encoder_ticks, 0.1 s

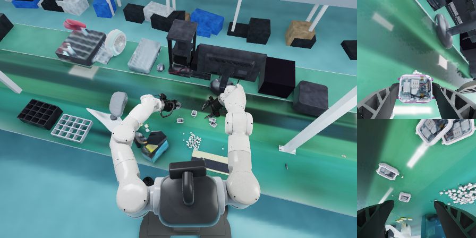R joints -1 -79 83 19 128 37 -81, 546 -166 109, -3 62 -79, -98 -19 -11, 59. L joints 6 -70 25 -45 -149 39 -8, 611 2 105, 30 -72 -62, -8 -67 74, 44. Camera -110 26 1211, 49 -2 -87, -7 -100 -2
2031,1150,2994,2267,3506,2467,1130,59,2117,1249,2337,1534,352,2492,1955,44

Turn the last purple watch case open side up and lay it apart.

2034,1137,2966,2258,3472,2512,1136,59,2102,1246,2353,1525,377,2474,1982,33
